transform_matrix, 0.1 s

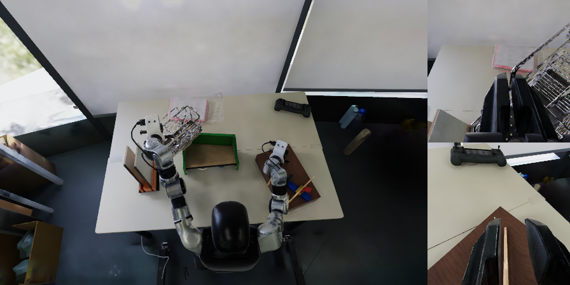R 410 -292 170, 71 -57 -41, -55 -81 19, 21. L 430 259 392, 91 4 -42, 5 -100 2, 4. Camera -99 42 1175, 49 0 -87, -3 -100 -2
right matrix: 0.442 -0.550 0.709 0.410 -0.091 -0.814 -0.574 -0.292 0.892 0.190 -0.410 0.170; gripper: 0.021
left matrix: 0.419 0.048 0.907 0.430 0.036 -0.999 0.036 0.259 0.907 0.018 -0.420 0.392; gripper: 0.004

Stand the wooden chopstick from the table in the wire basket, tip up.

right matrix: 0.421 -0.562 0.712 0.415 -0.252 -0.827 -0.503 -0.302 0.872 0.032 -0.489 0.168; gripper: 0.022
left matrix: 0.390 -0.154 0.908 0.430 -0.069 -0.988 -0.138 0.226 0.918 -0.009 -0.396 0.396; gripper: 0.000
